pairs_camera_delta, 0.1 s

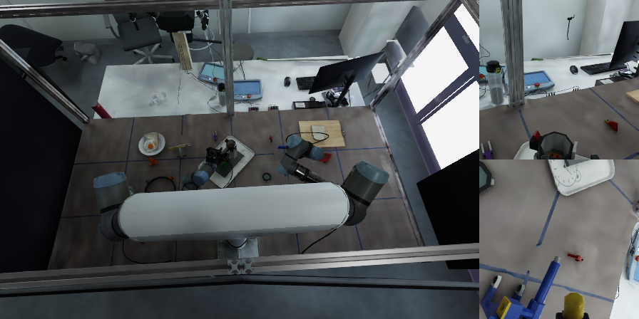R 347 -84 1583, -22 -17 96, -37 -90 -24, 19. L -96 -58 1514, 38 -53 76, 92 30 -25, 41. Camera 1651, 0 -42 -91

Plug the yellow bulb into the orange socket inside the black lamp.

R: position x=-58 y=-24 z=-36 rotation rx=+2.3 ry=-8.8 rz=+13.9 grip=-19 | L: rotation rx=+0.0 ry=-0.1 rz=+0.0 grip=-1
